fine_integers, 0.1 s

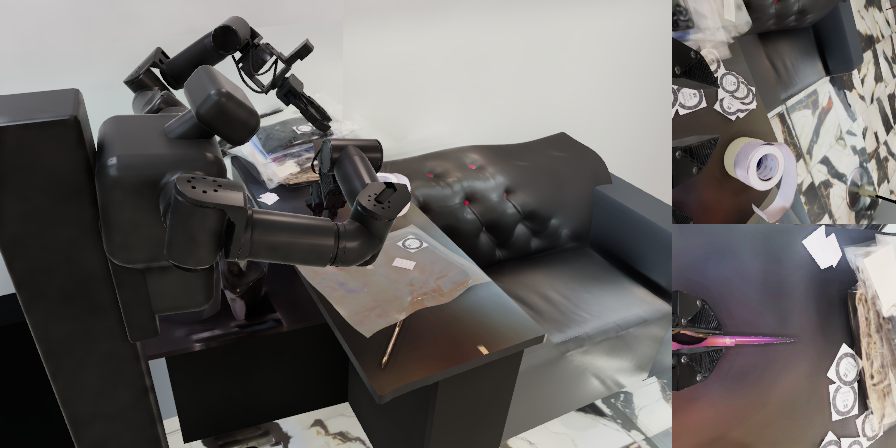R 341 228 19, 6 54 -84, 99 -12 0, 15. L 403 398 211, 66 -24 -71, -34 -94 0, 45. Camera -24 -1018 844, 26 80 -54, 95 -30 0
34108,22783,1870,-20122,-17883,-6002,1466,40322,39809,21086,27453,-4816,11349,4497

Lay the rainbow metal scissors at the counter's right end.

34066,22686,2771,-20130,-17888,-5966,0,40316,39806,21075,27465,-4817,11339,4520
